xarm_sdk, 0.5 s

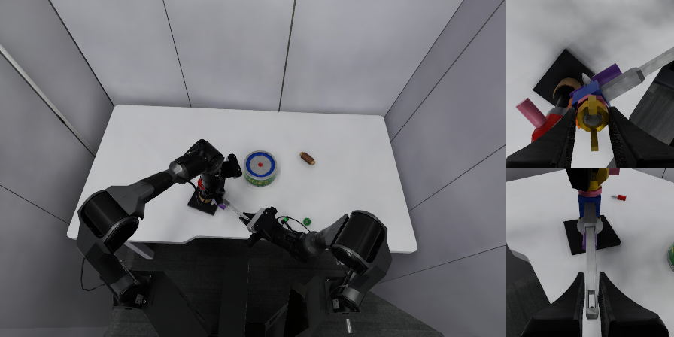R 209 -9 88, 51 73 -45, 82 -57 0, 9. L 278 93 142, 4 6 -100, -92 -39 -6, 27. Camera -89 -22 936, 50 -1 -87, 2 -100 2
right.set_servo_cartesian([208.6, -9.3, 87.7, 180.0, -63.5, 54.9])
right.set_gripper_position(75)
left.set_servo_cartesian([278.4, 93.2, 141.9, -176.5, 2.0, -66.9])
left.set_gripper_position(230)

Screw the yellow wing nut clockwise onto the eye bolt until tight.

right.set_servo_cartesian([208.5, -10.1, 87.9, 179.6, -63.5, 55.4])
right.set_gripper_position(0)
left.set_servo_cartesian([278.3, 93.2, 141.9, -176.5, 2.0, -66.8])
left.set_gripper_position(357)
